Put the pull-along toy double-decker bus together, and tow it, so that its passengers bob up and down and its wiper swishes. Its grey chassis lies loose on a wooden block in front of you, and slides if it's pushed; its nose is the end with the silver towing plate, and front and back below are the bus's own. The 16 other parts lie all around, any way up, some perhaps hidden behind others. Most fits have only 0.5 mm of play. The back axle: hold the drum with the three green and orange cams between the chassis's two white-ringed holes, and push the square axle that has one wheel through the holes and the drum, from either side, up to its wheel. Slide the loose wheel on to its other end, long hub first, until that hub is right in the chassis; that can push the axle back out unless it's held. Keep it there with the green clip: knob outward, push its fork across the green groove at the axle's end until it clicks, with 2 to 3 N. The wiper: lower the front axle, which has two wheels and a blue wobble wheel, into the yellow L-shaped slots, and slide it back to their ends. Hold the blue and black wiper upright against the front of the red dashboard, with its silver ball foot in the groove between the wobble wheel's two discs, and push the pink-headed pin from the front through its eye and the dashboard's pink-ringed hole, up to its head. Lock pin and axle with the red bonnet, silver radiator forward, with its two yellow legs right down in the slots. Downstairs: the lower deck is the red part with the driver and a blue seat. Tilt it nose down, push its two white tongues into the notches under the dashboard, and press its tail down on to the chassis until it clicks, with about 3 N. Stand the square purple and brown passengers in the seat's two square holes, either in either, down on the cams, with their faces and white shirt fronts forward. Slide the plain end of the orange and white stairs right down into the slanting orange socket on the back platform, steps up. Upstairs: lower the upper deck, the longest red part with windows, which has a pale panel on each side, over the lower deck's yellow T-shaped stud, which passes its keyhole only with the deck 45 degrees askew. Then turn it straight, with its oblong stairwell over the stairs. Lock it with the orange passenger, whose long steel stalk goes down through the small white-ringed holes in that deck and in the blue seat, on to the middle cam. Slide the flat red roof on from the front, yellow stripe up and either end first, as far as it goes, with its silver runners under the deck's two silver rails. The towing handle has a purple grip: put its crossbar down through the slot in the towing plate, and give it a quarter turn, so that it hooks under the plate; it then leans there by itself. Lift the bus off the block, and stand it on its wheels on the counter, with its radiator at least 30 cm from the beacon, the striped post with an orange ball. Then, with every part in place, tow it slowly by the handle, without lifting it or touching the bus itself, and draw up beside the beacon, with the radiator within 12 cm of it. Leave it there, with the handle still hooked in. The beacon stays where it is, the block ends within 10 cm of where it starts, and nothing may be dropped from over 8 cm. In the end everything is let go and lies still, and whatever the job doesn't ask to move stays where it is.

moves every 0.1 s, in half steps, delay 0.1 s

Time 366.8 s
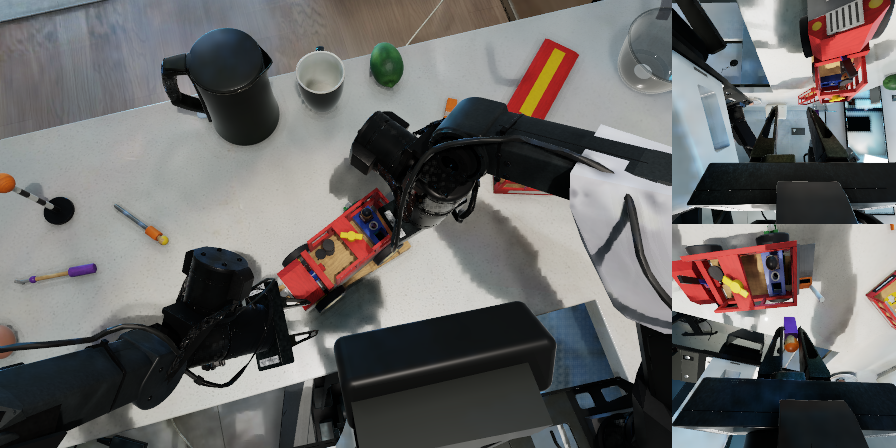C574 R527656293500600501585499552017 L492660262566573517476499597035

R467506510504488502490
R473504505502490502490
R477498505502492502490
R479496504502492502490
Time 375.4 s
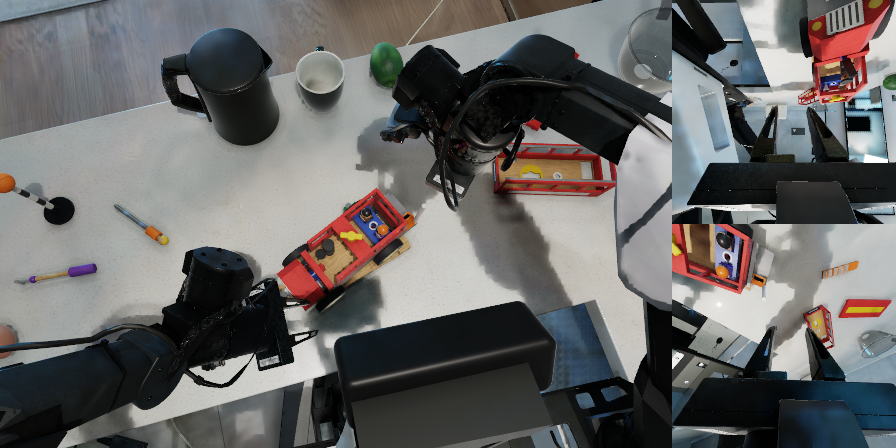C574 R543647311510598516548482586038 L492660262566573517476499597035

R541504529502470484500
R530536532498468482500
R517562530494468483500
R509578529492468483500
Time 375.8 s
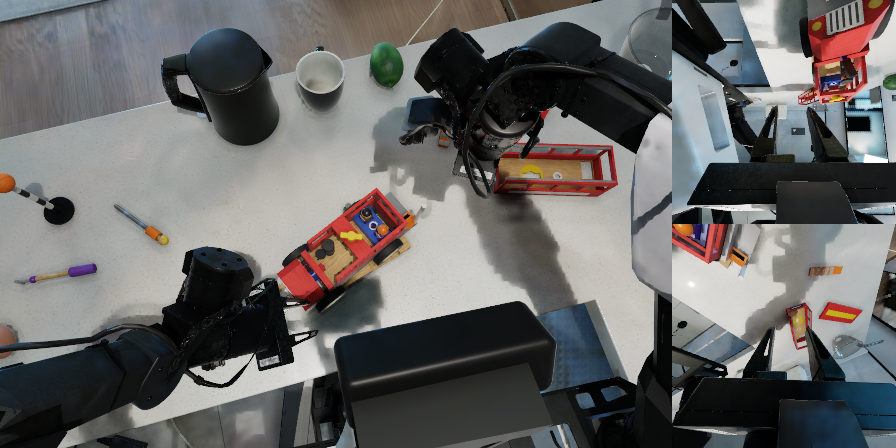C574 R549648317515597520525477594038 L492660262566573517476499597035

R509582529492468485500
R506558519495480489500
R509552525497480492500
R508556537499470492500
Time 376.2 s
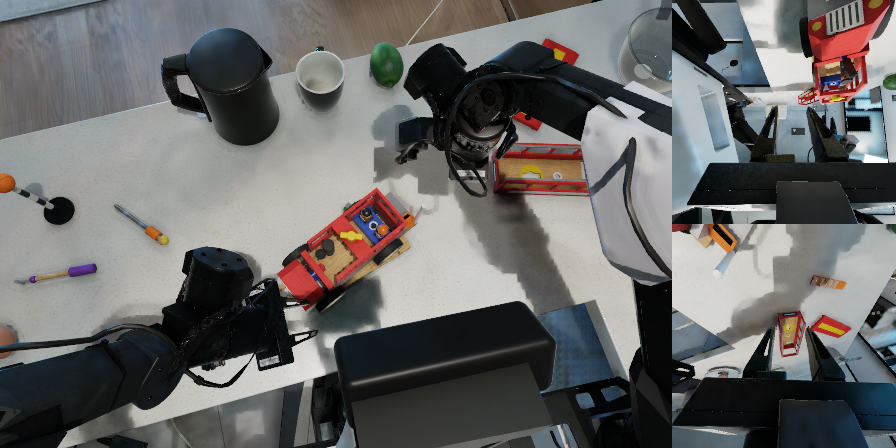C574 R551660322519596519504480598038 L492660262566573517476499597035

R508546531499480494500
R508548533499480494500
R506550547500470496500
R507540539502480498500
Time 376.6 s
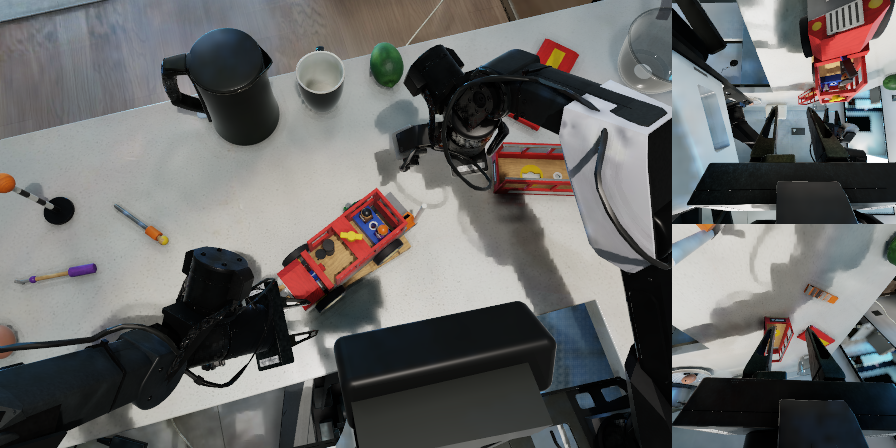C574 R552670331518595524480480596038 L492660262566573517476499597035

R513540540502480496500
R512540550504470497500
R513532540504480497500
R522538537503480492500
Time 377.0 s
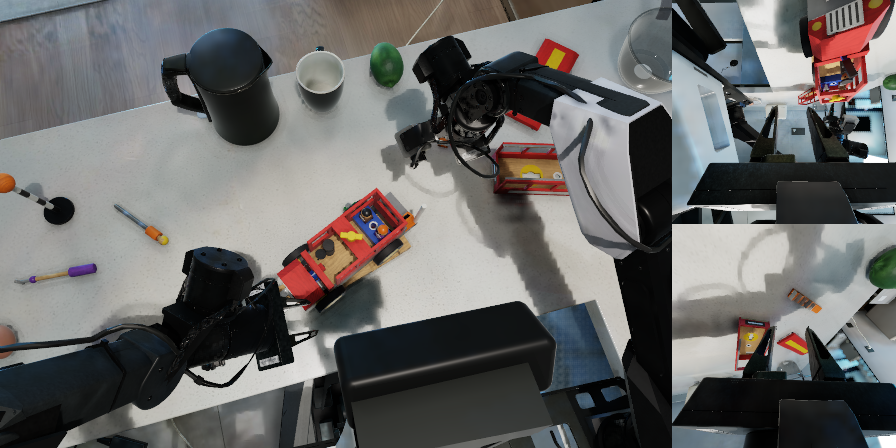C574 R553675339516594529466477591038 L492660262566573517476499597035

R523540547505468491500
R523540545505466489500
R524540533504468486500
R512530520504468484500
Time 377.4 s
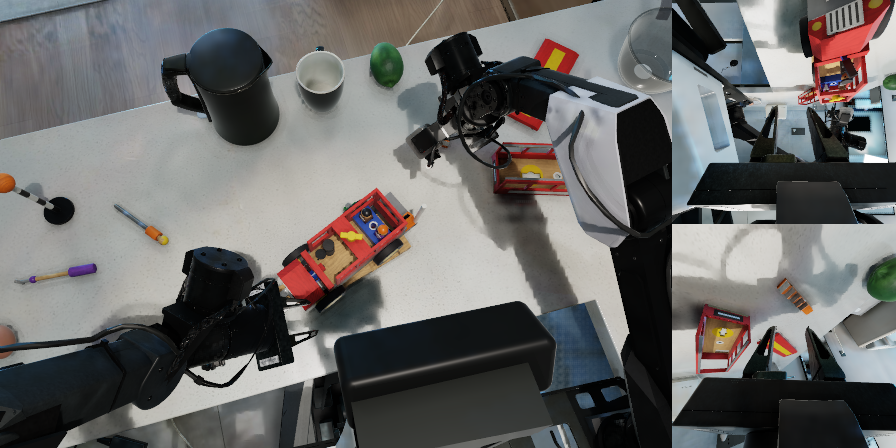C574 R557681349515592537442477578038 L492660262566573517476499597035

R505522511504468484500
R494520499502466486500
R487520490502464486500
R484518484500464484500
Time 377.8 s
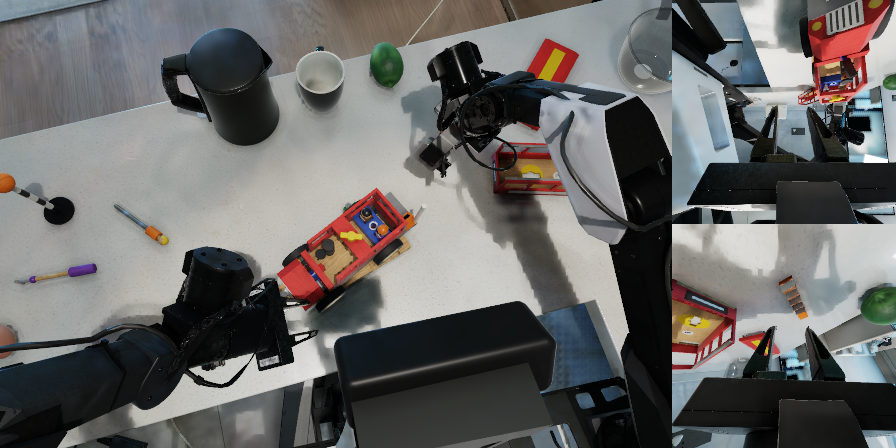C574 R558685350514590542425482563038 L492660262566573517476499597035

R478514479500464484500
R477508477500466484500
R479508475500472486500
R480506480499478490500
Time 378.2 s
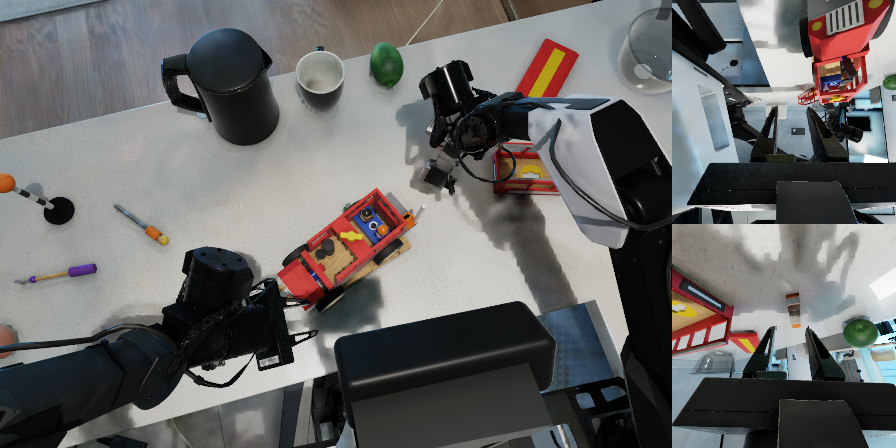C574 R554688347514588545409493541038 L492660262566573517476499597035

R484502482499482492500
R488500484499486494500
R488500484501488494500
R490500485501486494500
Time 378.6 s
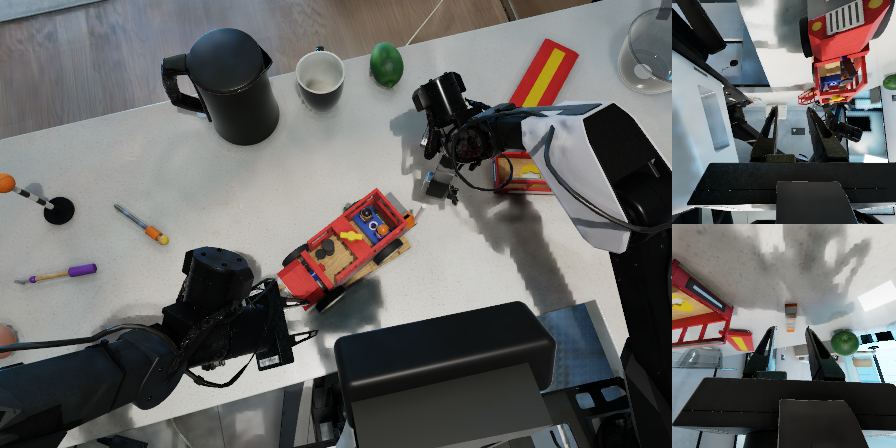C574 R552689344514588546405498533038 L492660262566573517476499597035

R488502482499486494500
R490502487499490494500
R493500495500494496500
R494500497
